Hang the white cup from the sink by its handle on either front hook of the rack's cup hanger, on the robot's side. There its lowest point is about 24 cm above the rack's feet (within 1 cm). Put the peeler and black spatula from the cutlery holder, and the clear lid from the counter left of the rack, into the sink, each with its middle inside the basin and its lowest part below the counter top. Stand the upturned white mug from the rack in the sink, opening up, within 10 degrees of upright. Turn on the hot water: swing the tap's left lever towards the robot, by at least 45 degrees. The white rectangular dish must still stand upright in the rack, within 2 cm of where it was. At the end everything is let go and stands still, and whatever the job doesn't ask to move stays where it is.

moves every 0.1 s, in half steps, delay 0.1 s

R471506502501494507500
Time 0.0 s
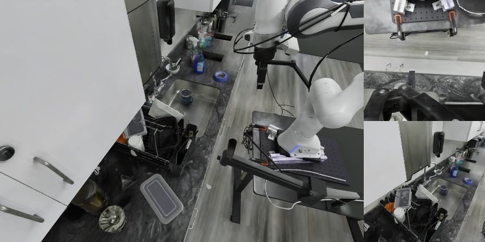C551 R580623400519598491469497405087e682558377

R439510503500488513500
R414516505502482519500
R428514504500484513500
R423514504502482514500
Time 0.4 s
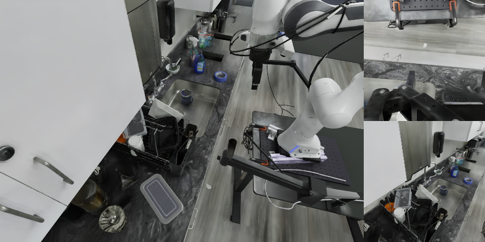C551 R572625401513599493474496403087e680557378

R413512506501482516500
R403510506502478521500
R421506505501482516500
R419506504501482516500
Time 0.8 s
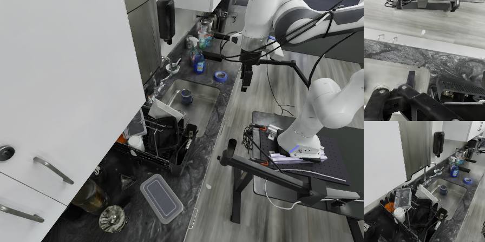C551 R560628401505600495483496402087e674555380

R412508506501482518500
R401508505502478521500
R421506503500482515500
R419508504500482515500
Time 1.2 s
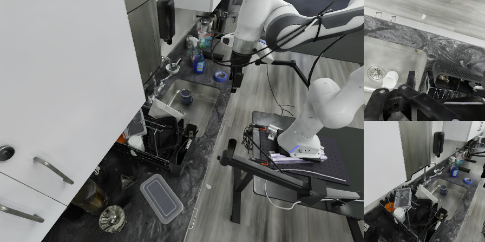C551 R548630402496600497491497400087e669554382

R412508506499482517500
R399510504500480520500
R420508503500484515500
R416508501499482517500
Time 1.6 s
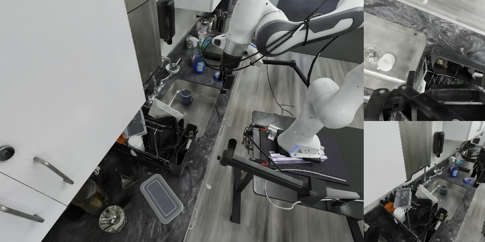C551 R538632403489599498499498400087e663553383

R409508502498480519500
R399508504499478522500
R419506504500482515500
R416510501500482515500
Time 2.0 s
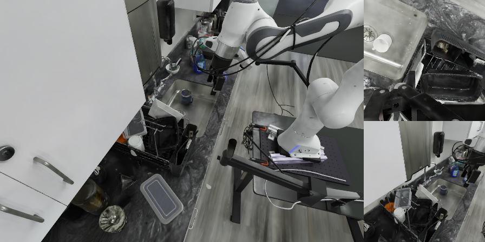C551 R525634403480598497509499400087e656552384

R410512500499480517500
R400514498499478522500
R420512501499484517500
R418516497500484515500
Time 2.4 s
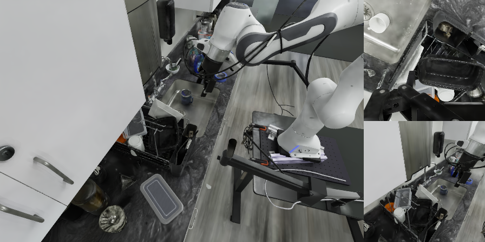C551 R515636403473596496516500401087e649552386

R412518495499482517500
R400520492500478520500
R421516494500482515500
R420522492500482515500
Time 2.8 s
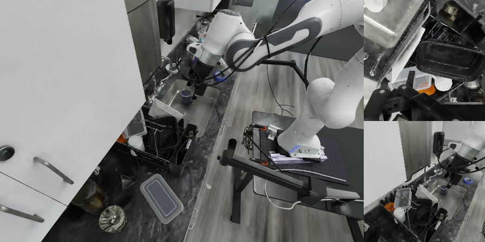C551 R502640402465593493525503403087e640553387

R415524487499482517500
R406528485500480520500
R424522489500484515500
R423526486500484513500
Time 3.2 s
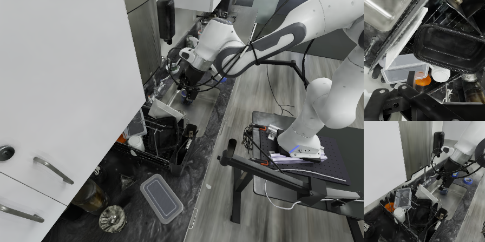C551 R492645400459591490532504406087e632555387

R418528482500482515500
R408534475499480517500
R424528478500484515500
R421532479500484515500
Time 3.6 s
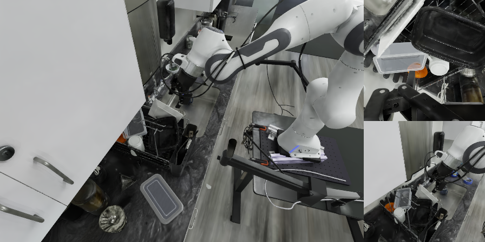C551 R482650396454588486539506408087e623558387

R418532478500482515500
R409536473499480517500
R425528481500484515500
R422532482500486515500
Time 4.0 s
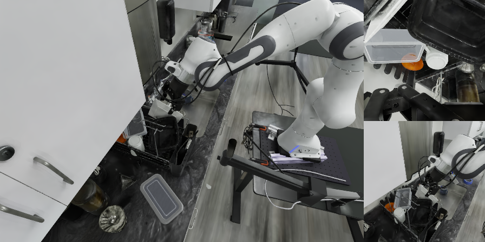C551 R474655392451585483546508411087e615562388

R421536481500486515500
R418536478500486513500
R415542474501486512500
R420542474499488511500
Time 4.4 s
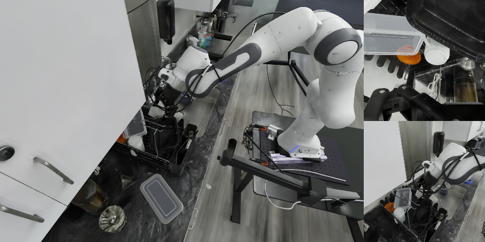C551 R464662388448583479552511415087e606568388

R425538476499490511500
R442524487498494508500
R450518490499496506500
R455512492499496506500
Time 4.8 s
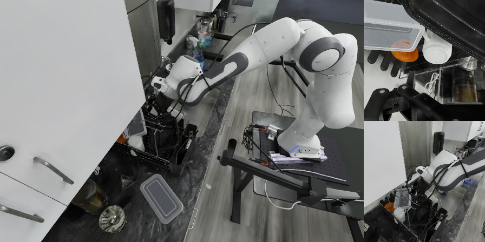C551 R457668384447582478554512417087e598573388

R459510490499496506500
R463510490499496506500
R467510491502496505500
R468508492502496505500
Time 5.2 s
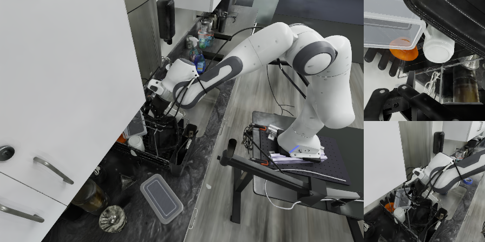C551 R453670383447581477555512417087e595576389

R470508493502496505500
R472508494502496505500
R474506495502496505500
R478504496502496505500
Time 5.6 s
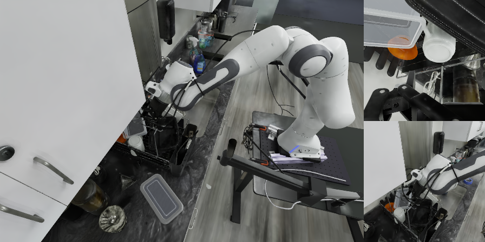C551 R451672381447581476556512418087e593579389

R481500498502496505500
R485498500502498505500
R488496501
R488496501
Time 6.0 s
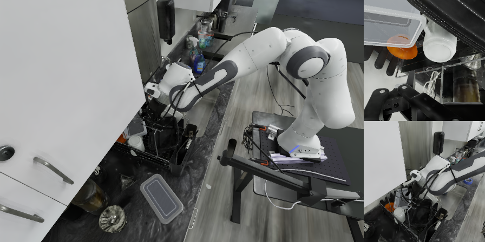C551 R450672381446581476556512418087e592580389

R490496502
R491496500
R495498502
hold
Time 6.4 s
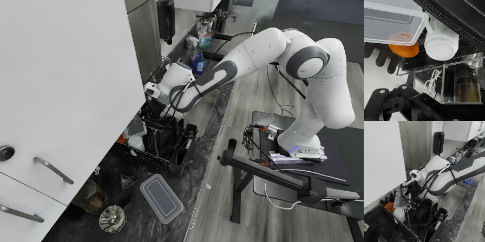C551 R449672381445580476556514418087e592580389

hold
hold
hold
hold
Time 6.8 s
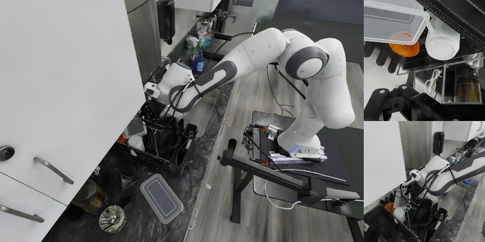C551 R448672381445580476556514419087e592580389

hold
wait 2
R481518493502498501500
R461536489
R446552484502496501500
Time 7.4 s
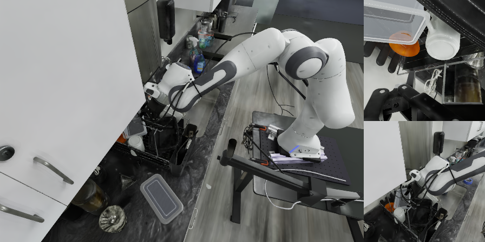C551 R447673381445580476556514419087e590583389

R436562481503494499500
R438566476500488491500
R445566472496486485500
R449562472494482480500
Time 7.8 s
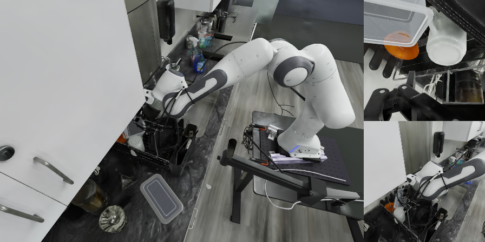C551 R441681378447580473560513421087e584590389

R453560474493482477500
R459558479493484477500
R464556483494488480500
R472544489497492483500
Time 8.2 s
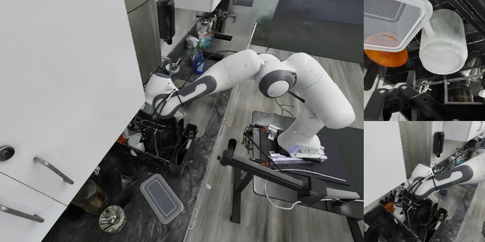C551 R436690374459584464569503428087e577605390

R479538493498496486500
R485534493501498489500
R490530493500498491500
R497522492502500492500
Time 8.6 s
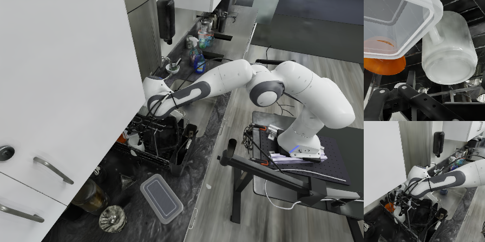C551 R433695373463584461571499430087e574616391

R500520491502500492500
R502518490502500492500
R503520488502500490500
R504522486502498490500
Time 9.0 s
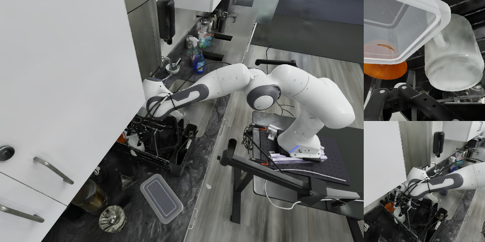C551 R432698374463584460572498430087e573620391

R504522486502500490500
R503518488503500493500
R505514489503500493500
R505510489503500493500
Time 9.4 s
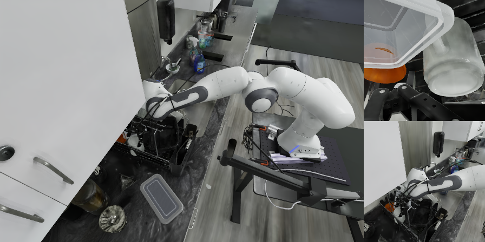C551 R432700373465584460572497431087e572624391

R508506488503500493500
R508504488503502493500
R508504488503502493500
R507504490503502493500
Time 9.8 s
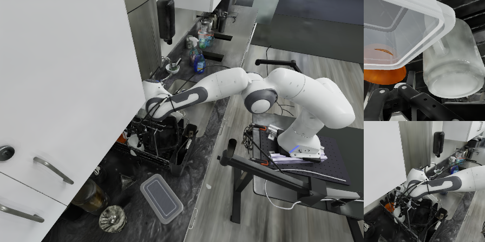C551 R432700373466585460572497431087e572625390

R505504494
R503504499
R501502503
R500502504
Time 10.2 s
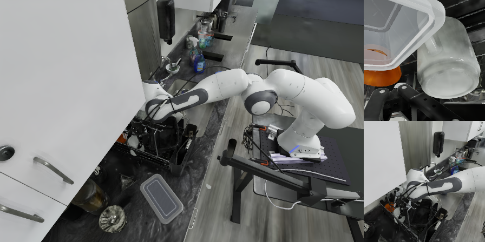C551 R432701371467586461572496431087e572626390

hold
hold
hold
hold
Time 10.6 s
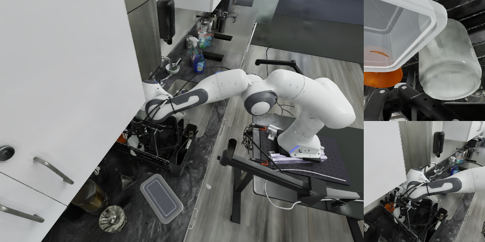C551 R432701372467586461572496430087e572626390

hold
R501498498500498500460
R501498498500500500460
R500498500499500502460
R500500500499500502460
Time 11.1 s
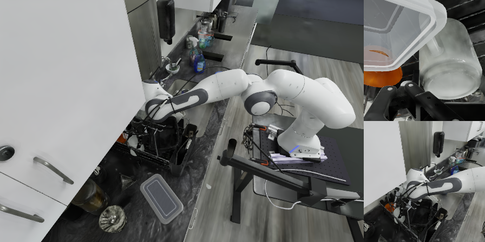C551 R432700372468586461572496431076e572626389

R500500500499500502460
R500500500499500502460
hold
hold
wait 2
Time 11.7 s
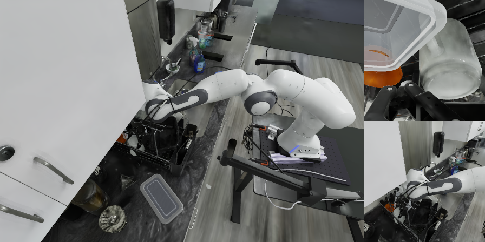C551 R432700372467586461572496430076e572626389

R507498499500508496490
R512496497498516490490
R518494495498524486490
R522492495497528483490
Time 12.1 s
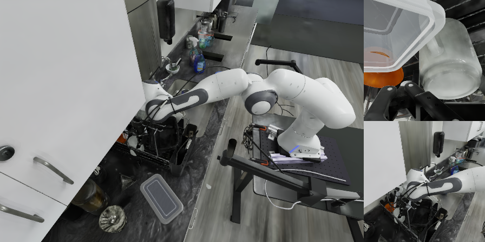C551 R432700372467586462568494427076e572624389

R527490495498530481490
R528490496498532479490
R528488497498532479490
R528486497498532481490
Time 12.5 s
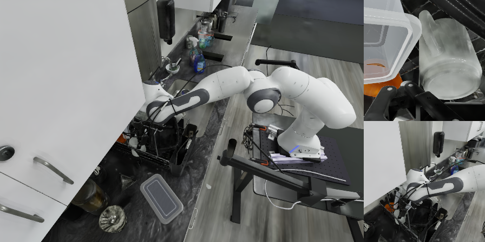C551 R435700371468588466556488418076e573619388

R526480496497530483490
R523476497498530486490
R515464500499524497490
R508452502501518507490
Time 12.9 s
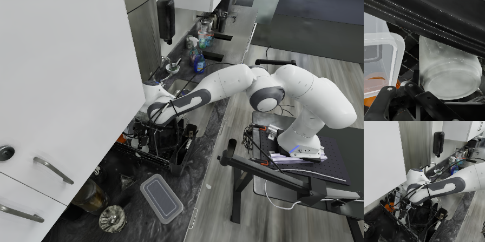C551 R437700371469590469544485412076e574614386

R506440501502512514490
R508434502505510518490
R511428505504504520490
R513424506505498522490
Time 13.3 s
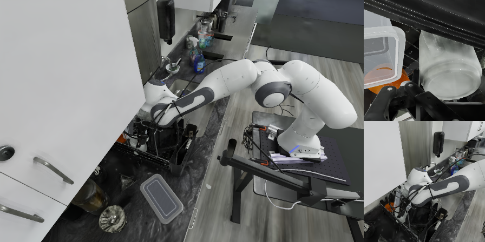C551 R436694372459587473540491409076e576606385

R514420509506488525490
R514416509506482525490
R514416509506478525490
R512416512507476528490
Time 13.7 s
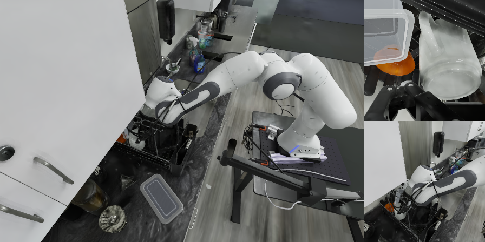C551 R436686374451583474545499411076e580599386

R513424515507480532490
R515434516508482535490
R517442516509486537490
R516444518511488543490
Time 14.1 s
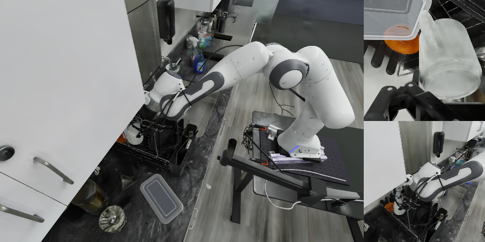C551 R437677377439574473552513416076e584592392

R512438521512490545490
R509434524514492546490
R521428532511498534490
R528426539506504520490
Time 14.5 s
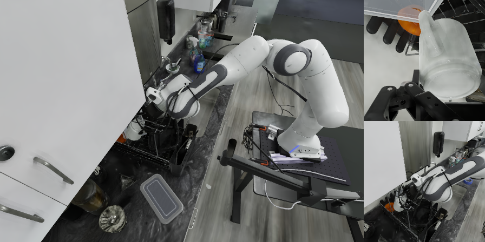C551 R440671379425561475551530419076e587588400

R544432547499508502490
R560432547495510487490
R561432539493510481490
R573432538492508474490
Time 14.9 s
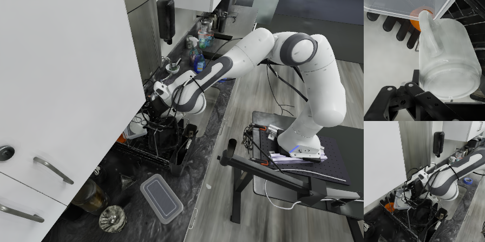C551 R447666386425563479548530418076e593581403

R580434537492506470490
R590438539493506468490
R568448529494504475490
R571452528496504476490
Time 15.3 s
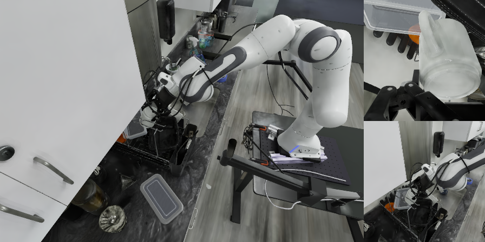C551 R458661392434572479550521416076e602571397

R575458528496502474490
R582460531496502470490
R566460524496502474490
R569460527500502476490
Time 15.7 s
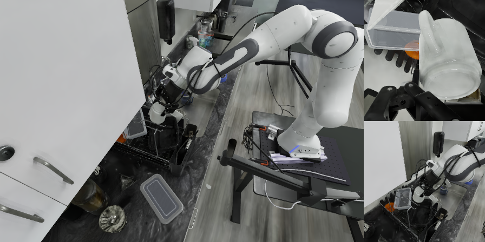C551 R469659397444580479552514416076e610565395

R573462529503500475490
R582466533504500471490
R561466526504502478490
R561470530507502479490
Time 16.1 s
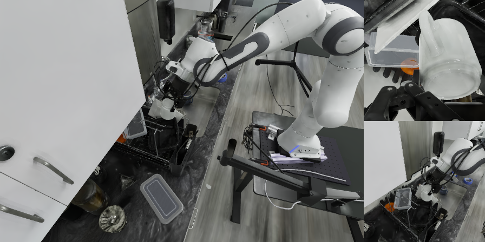C551 R480658402455587481554510417076e617561393

R566476533510500478490
R576482540514498475490
R556478530510500483490
R557480533513500482490
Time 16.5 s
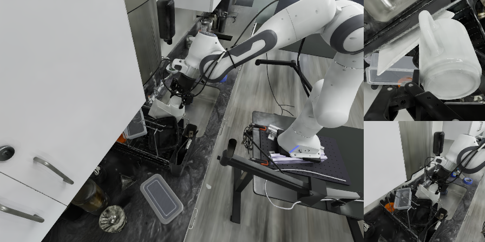C551 R489659407464592485557509418076e621559393

R562486537517500482490
R569492545521498479490
R556488537518500484490
R557490539518498484490
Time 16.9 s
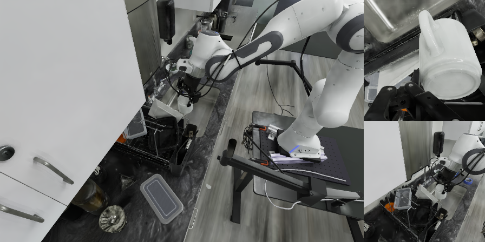C551 R501663413474596493560511421076e625558392

R560492541521498483490
R568496549524498482490
R554488540519500487490
R555490543522500486490
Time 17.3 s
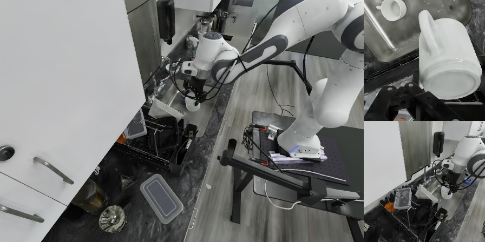C551 R509666418482598501563513424076e628557391

R558494546525498485490
R564498552528498482490
R548492540522500486490
R547496541524500487490
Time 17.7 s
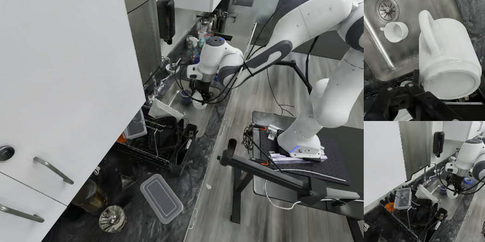C551 R519670424490599512567516428076e630556391

R549500547527498484490
R555506554530498483490
R555514556531498481490
R555518558533498480490
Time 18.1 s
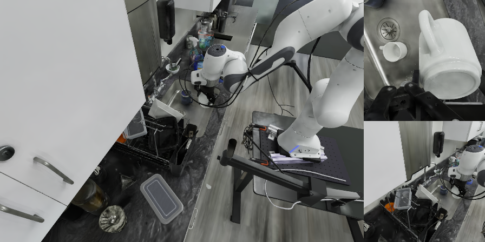C551 R530677430499597525572518433076e631555391

R547518555533500482490
R541524554535498481490
R536532556535498481490
R526534554533498482490
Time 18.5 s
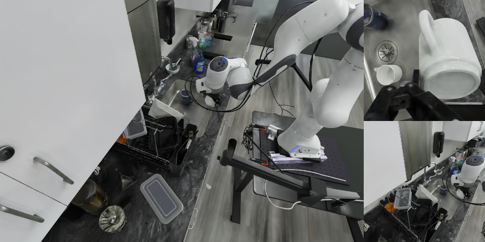C551 R540684436508591540577519440076e630556391

R521540554534498483490
R519544555537498482490
R513540552536500484490
R512542554537498482490
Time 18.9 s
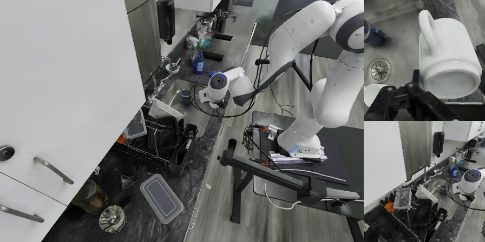C551 R548694441516583553582519446076e623558393

R512544556540498481490
R507540556538498484490
R506544558540498485490
R505546562541496483490
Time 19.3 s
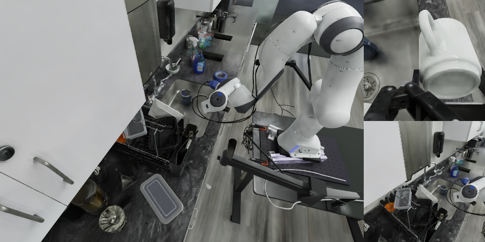C551 R556704445522573564586516452076e614563395

R498540561540496485490
R492546560539496487490
R486546560538496489490
R479538554535498492490
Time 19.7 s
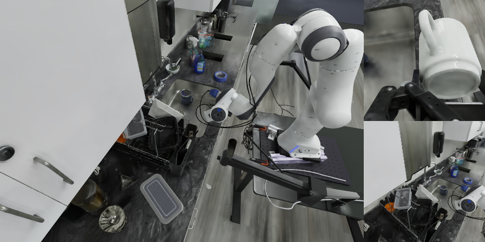C551 R562713449526563573589512457076e605569396

R472536551530498496490
R466528546526500501490
R460520543523500502490
R459512541522500504490
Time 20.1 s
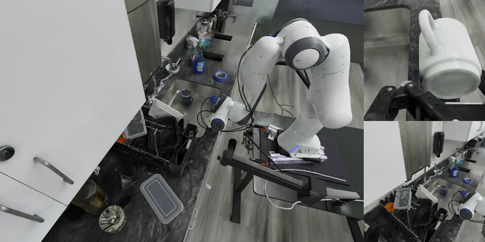C551 R565723452529555578591510460076e596577397

R458502538520500505490
R460498534519500507490
R459498532516500508490
R460504530515500507490
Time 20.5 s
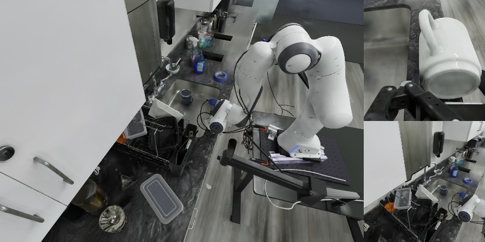C551 R565725453529552580591510460076e593580397

R461508528515500507490
R461514528514500509490
R461512526512502508490
R462508524512502508490
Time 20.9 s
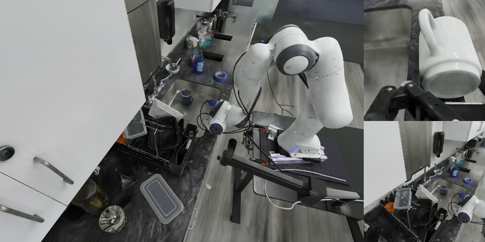C551 R565726454529551581591510461076e591582397

R462504524512502508490
R464502525512502508490
R464500525512502508490
R464500525511502509490
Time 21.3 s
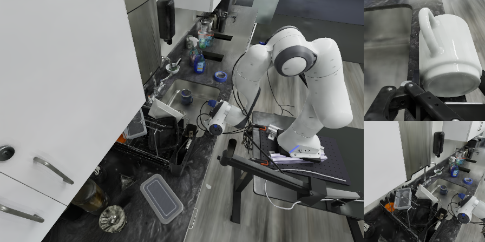C551 R565727454529551581591511461076e590583397

R466500522510500507490
R473500516506500505490
R481500507
R490500502
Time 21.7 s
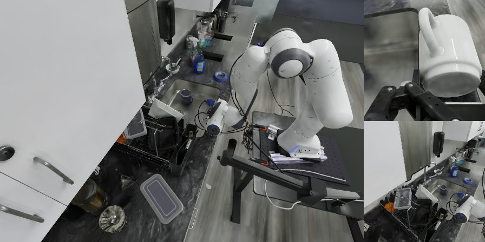C551 R561727457528548583591515461076e589585397

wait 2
R503500497
R503500497
R503500497
R503500497
R503500497
R503500497
R503500497
R503500497
R503500497498500499514
